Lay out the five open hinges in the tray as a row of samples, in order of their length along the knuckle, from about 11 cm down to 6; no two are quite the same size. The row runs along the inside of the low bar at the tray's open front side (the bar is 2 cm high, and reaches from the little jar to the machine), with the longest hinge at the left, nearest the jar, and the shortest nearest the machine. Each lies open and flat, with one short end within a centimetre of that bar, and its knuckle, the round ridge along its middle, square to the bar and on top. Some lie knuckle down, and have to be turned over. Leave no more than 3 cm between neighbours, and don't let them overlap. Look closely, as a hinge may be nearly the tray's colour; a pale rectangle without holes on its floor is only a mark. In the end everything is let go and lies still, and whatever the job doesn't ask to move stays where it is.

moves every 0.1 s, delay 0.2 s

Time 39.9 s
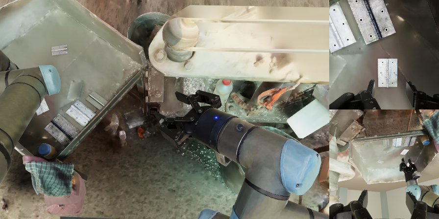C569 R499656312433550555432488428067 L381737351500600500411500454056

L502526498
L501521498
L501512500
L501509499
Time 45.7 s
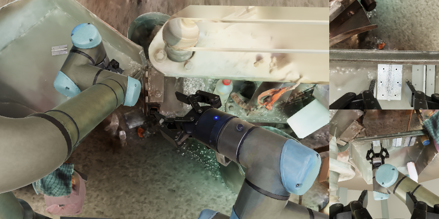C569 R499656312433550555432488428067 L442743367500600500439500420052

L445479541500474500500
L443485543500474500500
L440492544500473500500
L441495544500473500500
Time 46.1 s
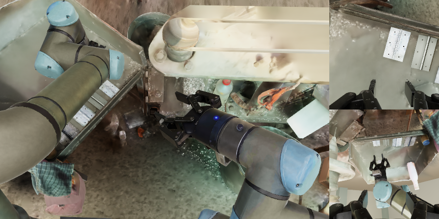C569 R499656312433550555432488428067 L425735381500600500465500406052

L441498543500473500500
L442499542500473500500
L449500536500477500500
L458500530500481500500
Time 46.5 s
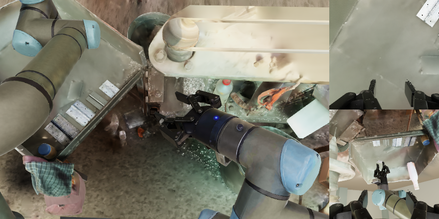C569 R499656312433550555432488428067 L404734397500600500498500400052

L472500520500490500500
L481500514500496500500
L491500506
L496500502
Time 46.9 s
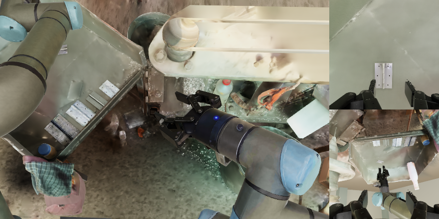C569 R499656312433550555432488428067 L392734406500600500515500401052

hold
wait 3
L501509502
L503518505
L504528505
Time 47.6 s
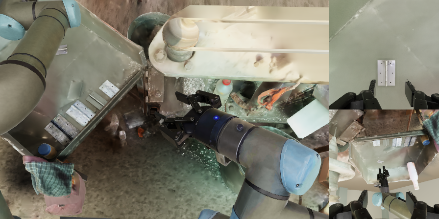C569 R499656312433550555432488428067 L391734407500600500514500401052

L505531504
L503526501
L502521500
L500512500
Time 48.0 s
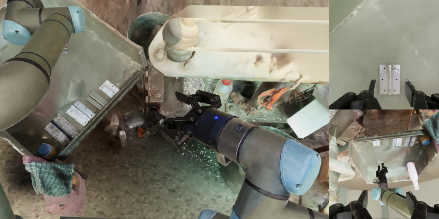C569 R499656312433550555432488428067 L392744408500600500514500401052

L500509500
L500504500
L501502500
hold
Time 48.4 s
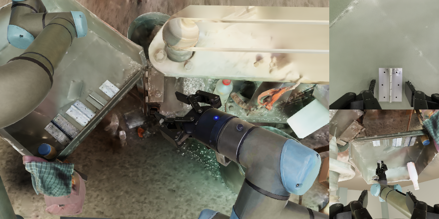C569 R499656312433550555432488428067 L392748408500600500514500401052

hold
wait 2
L500501500500500500469
L500501500500500500469
L500501500500500500470
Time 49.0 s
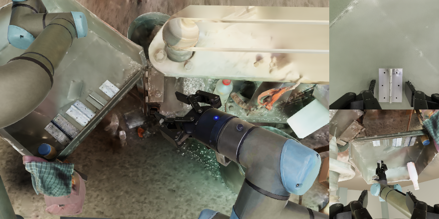C569 R499656312433550555432488428067 L392748408500600500514500401051

L500500500500500500482
L500498500500500500482
L500496500500500500482
L509490495500504500490
L518483491500508500490
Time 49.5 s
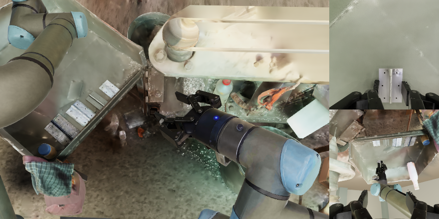C569 R499656312433550555432488428067 L392748408500600500514500401040

L538478483500515500490
L550478477500520500490
L562482471501525500490
L564485470501527500490
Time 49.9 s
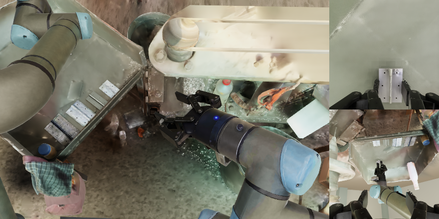C569 R499656312433550555432488428067 L404742402500600499498499400040

L567491469501528500490
L567493470500527500490
L566496470501527500490
L565496470501527500490
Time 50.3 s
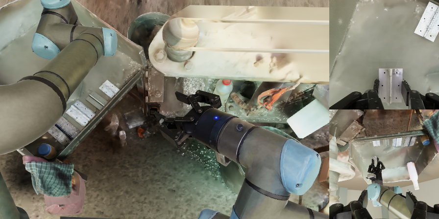C569 R499656312433550555432488428067 L428739390500600499464499407040

L556497474501523500490
L547497479500518500490
L530497487500509500490
L521497491500504500490
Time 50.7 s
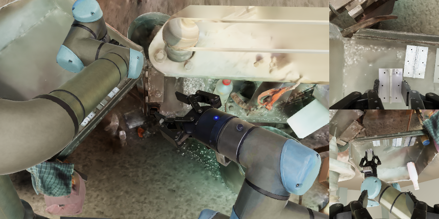C569 R499656312433550555432488428067 L449739380500600499439499421040

L509498496
L504498499
L500498501
L500497501
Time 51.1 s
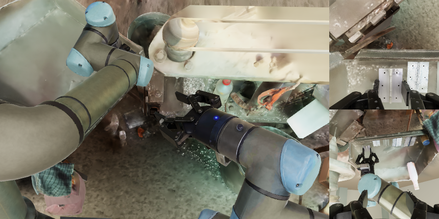C569 R499656312433550555432488428067 L454739378499600499436499423040

L500497501
L500497501
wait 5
L501508499
L503515498
L503523497
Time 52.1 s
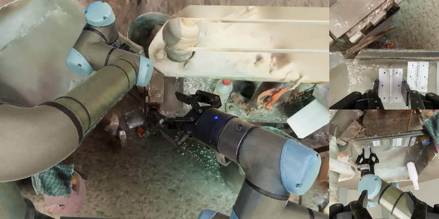C569 R499656312433550555432488428067 L454738378500600500436500423040

L503524497
L501519497
L501513498
L500507499
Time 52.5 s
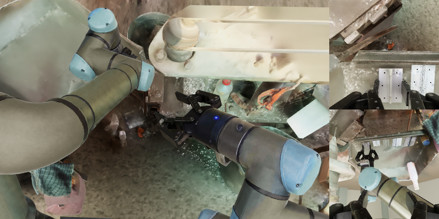C569 R499656312433550555432488428067 L455745377500600500436500423040

L500504499
L500502499
L500502499
L500502499
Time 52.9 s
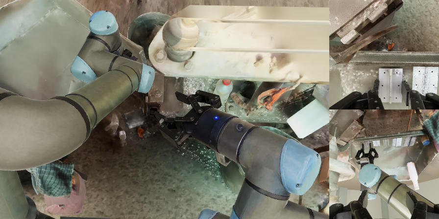C569 R499656312433550555432488428067 L455747377500600500436500423040

L500502499
L500502499
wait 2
L501500500500500500514
L501499500500500500507
L500495500500500500507
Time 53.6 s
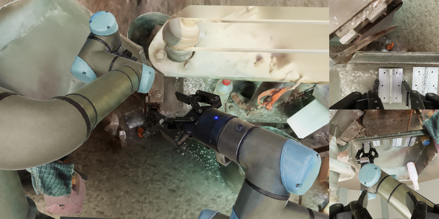C569 R499656312433550555432488428067 L455747377500600499436499423040

L500492500
L493476497
L486463494
L472446487501500499523
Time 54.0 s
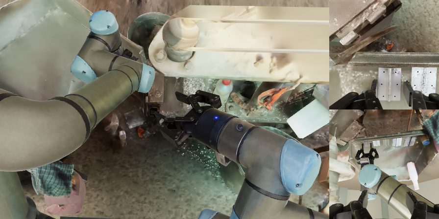C569 R499656312433550555432488428067 L455745376499600499436499423047

L462440482501500499523
L453436477501500500523
L451439476500500500509
L450444475
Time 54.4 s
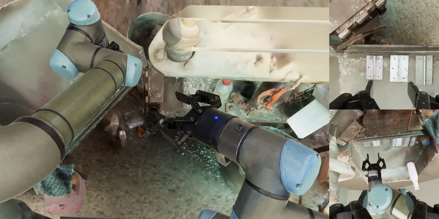C569 R499656312433550555432488428067 L442724371500600500436500423070

L451448476
L458457480
L465465483
L477477489
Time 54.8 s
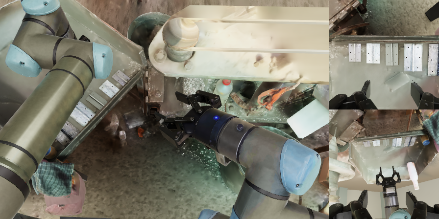C569 R499656312433550555432488428067 L424705362500600499436499423070

L484483492
L493492497
L497495499
hold
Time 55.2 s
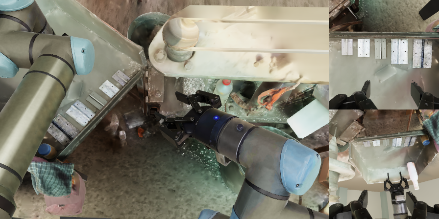C569 R499656312433550555432488428067 L418699358500600499436499423070

hold
hold
hold
hold
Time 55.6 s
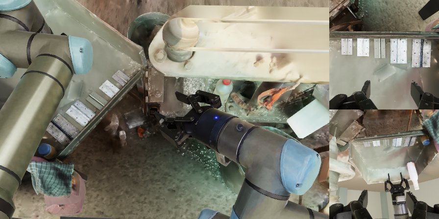C569 R499656312433550555432488428067 L418699358500600499436500423070

hold
hold
hold
hold
